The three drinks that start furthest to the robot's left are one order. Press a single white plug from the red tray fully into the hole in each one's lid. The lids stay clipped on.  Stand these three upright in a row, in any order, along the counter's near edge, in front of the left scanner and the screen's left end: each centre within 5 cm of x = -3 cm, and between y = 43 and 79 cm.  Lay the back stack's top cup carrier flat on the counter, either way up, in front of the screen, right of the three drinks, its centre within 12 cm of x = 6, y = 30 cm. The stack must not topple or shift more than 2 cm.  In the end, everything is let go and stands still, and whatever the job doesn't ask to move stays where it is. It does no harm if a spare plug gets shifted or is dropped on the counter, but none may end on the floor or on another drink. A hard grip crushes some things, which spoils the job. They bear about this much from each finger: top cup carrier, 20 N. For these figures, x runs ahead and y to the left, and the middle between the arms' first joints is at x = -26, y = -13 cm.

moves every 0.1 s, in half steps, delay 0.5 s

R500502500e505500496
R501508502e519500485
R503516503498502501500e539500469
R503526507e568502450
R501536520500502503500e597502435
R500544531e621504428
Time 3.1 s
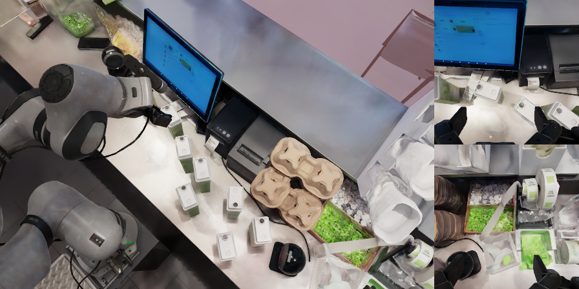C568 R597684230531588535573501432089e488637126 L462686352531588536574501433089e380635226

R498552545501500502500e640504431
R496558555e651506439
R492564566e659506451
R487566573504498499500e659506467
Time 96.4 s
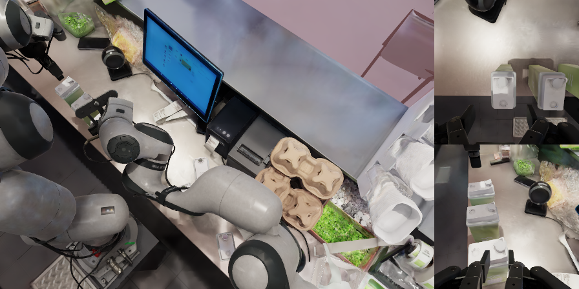C568 R412717365458567561581498558027e529664252 L364712401500600500574500433071e407610294

R497500503
R497500503
R497500503
R497500503
R497500503
R497500503
R497500503
R497500503
R497502503
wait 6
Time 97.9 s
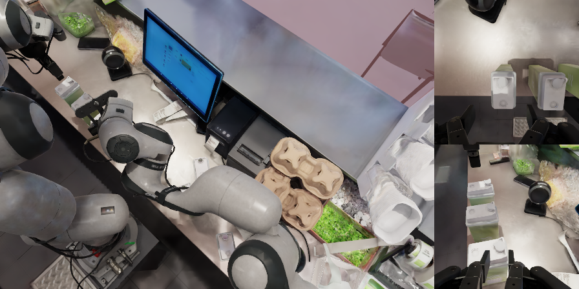C568 R412717365458567561581498558027e529664252 L364712401500600500574500433071e407610294

hold
R500496500
R500494500
R500486500
R502480499
R506468498
R509458495
R532460482497502497500 L502500499500500500505
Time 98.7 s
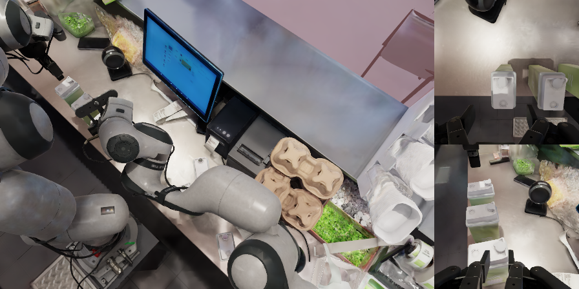C568 R412717365458567561582499558027e529664252 L364712401500600500574500433071e407610294

R556464470495502494500 L502500499500500500505
R585476452494506492500 L509498495
R606486437492506491500 L515496493500504500500
R626496421490510490500 L527494486501506502500
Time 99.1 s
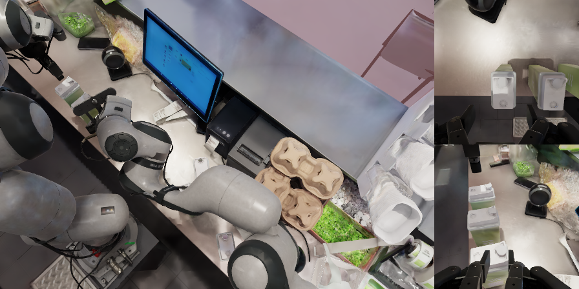C568 R411714365457566561582500557027e529664252 L364712401500600500574500433071e407610294

R639502408487514490500 L538492477503508500500
R649508398484520487500 L554486464503512500500
R654510391482524487500 L566484454504514502500
R657512386480526485500 L583480443504518502500
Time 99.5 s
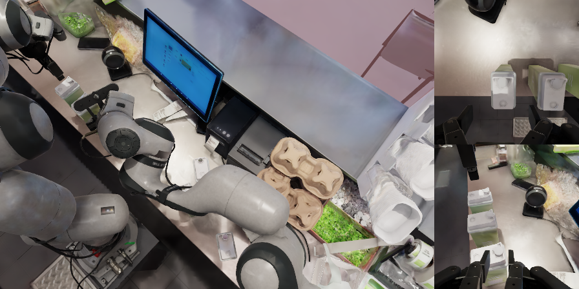C568 R416708364458567561583501556027e534660250 L364712401500600500574500433076e408610294

R660514383479526484500 L592478436505522503500
R663516384479528484500 L605474426505526506500
R663518384479528484500 L610474419505528506500
R662520385479528484500 L619472412506530508500
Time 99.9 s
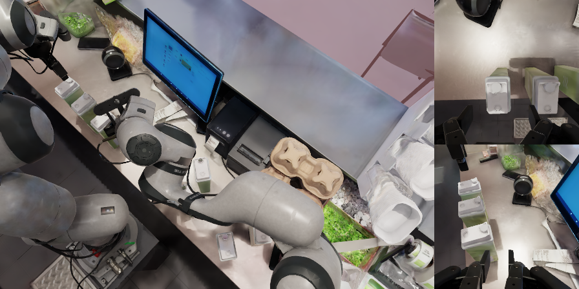C568 R433706356462571559586504551027e548651244 L369712401500600500572500431076e408609292

R658522387480528485500 L622472406506532508500
R657524389479528486500 L626470401506532508500
R654524391479528486500 L627470400506532508500
R651524391479528486500 L626470401506532508500
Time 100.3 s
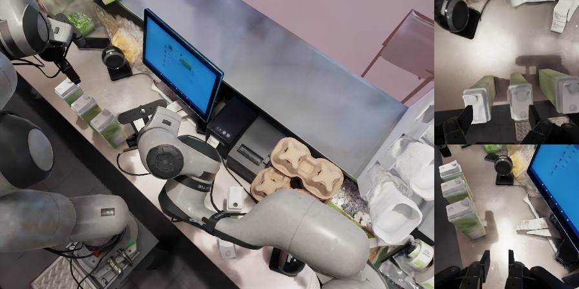C568 R454704344471578556591505540027e561641231 L383709395501600501565500424076e411608282

R647522392478528489500 L626472401506530508500
R641522388480528491500 L625474404508528507500
R637522387481528492500 L627474405507528505500
R631520382483528495500 L628474407507528502500
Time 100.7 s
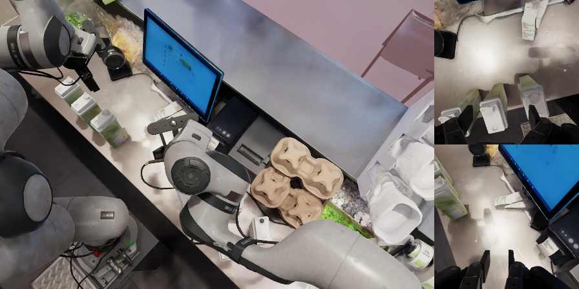C568 R476703331481584551596505528027e572633215 L403704386501600504552503415076e413608267

R627520380486528499500 L626474408507528502500
R620520375488530502500 L626474411507526502500
R616520373491530502500 L627476413507526502500
R611518367494532505500 L627478415506526501500
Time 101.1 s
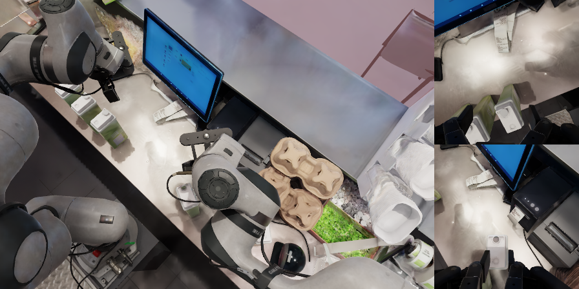C568 R498703318493589545599501514027e580630198 L424700375498600507536507407076e413611253

R606518363497532505500e545572343 L624480418504526502500
R601518361497534505500e536584337 L622482422504526502500
R599518361499534506500 L623480426504526502500
R597518362499534506500 L625478432504526502500
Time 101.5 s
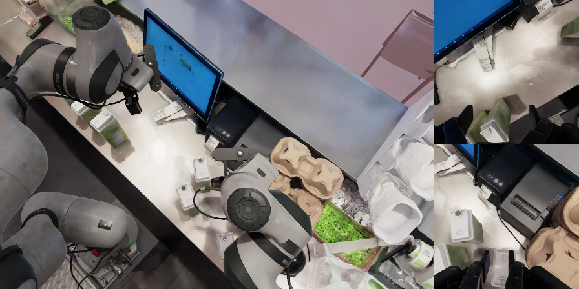C568 R519703304502592540600498499027e587632180 L444695364498599510520510403076e410614243

R596516364501534504500 L626478437504526502500
R591516367501532504500 L627480441503526503500
R586516374501532504500e468612349 L631484446503526503500
R575518383501528504500e457606365 L635488450500526503500
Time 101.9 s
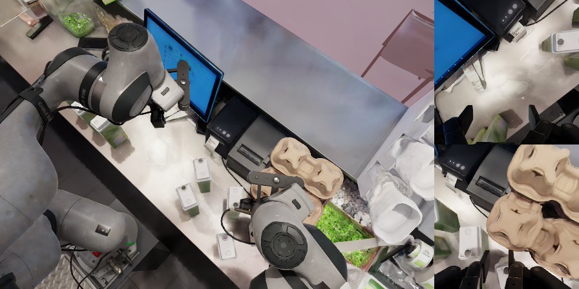C568 R538703287509593537598498482027e591640158 L465693353499599513505513401076e407616239

R567518392501524504500 L637490453500524503500
R555516406501520504500 L639492459501524502500
R549516414501516502500 L641494461501524502500
R537516429500512500500e427542420 L640494464503526500500
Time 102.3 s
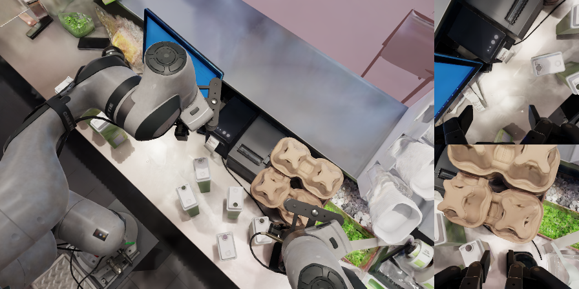C568 R555703270515593534593498464027e590652136 L484690343500599517489517402076e406616241

R529516438500510500500e425524429 L640494467504526502500
R518516449497506500500 L638494471505526503500
R513516459496504498500 L639494472505524503500
R501516473e448488467 L638494473505524503500
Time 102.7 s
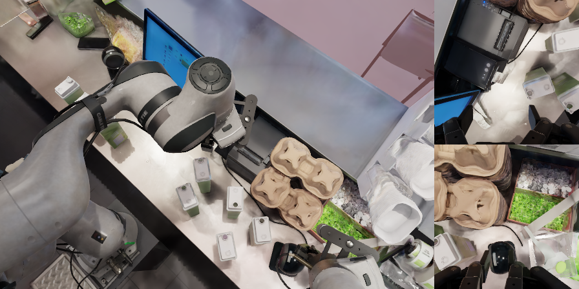C568 R570703255519593532586500449027e583664119 L505688334501598518474518405076e410612248

R495516481e454482475 L636496475504524502500
R490516488 L629496478504522502500
R489516493 L622496479504520502500
R489516496 L608502484504516502500
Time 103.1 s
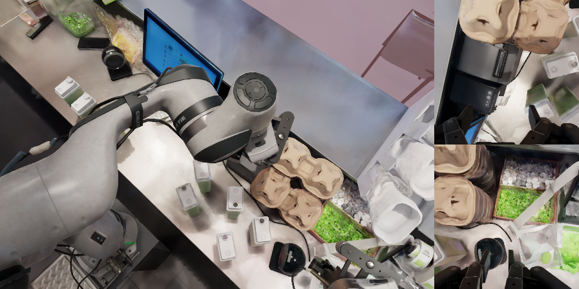C568 R575703248520593532583501444027e576669111 L522687328503598519461518410076e416610256

R489516499e457466486 L596508485504514502500
R492514499e455462485 L571522492501510502500
R497512497 L550532495501506502500
R503508497 L532534502
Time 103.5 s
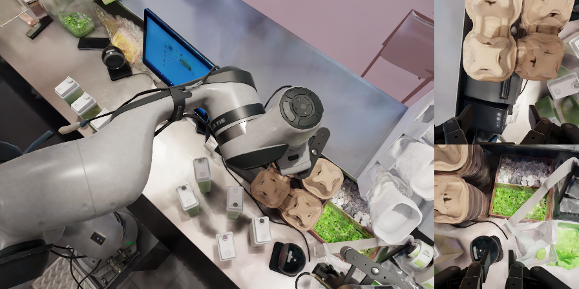C568 R577703245521593531582501443027e572669108 L540687322505598520449520416076e425609267

L522530505
R500498503 L515520506
R498496504e492492499 L511512507507500499500
R498494504e493496498 L508504507507500499500
